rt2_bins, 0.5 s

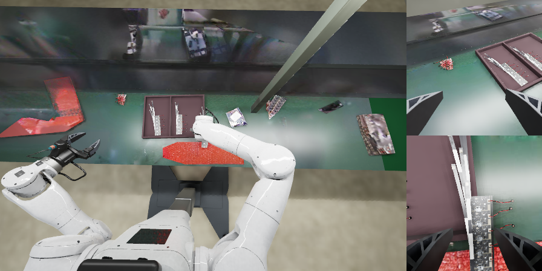R 436 -124 67, 16 0 -99, -6 -100 -1, 54. L 362 416 240, 75 -30 -60, -38 -92 -2, 90. Camera 237 -129 938, 21 1 -98, 2 -100 0

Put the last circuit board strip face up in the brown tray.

0 124 123 129 127 128 126 100 128 128 128 128 128 128 0
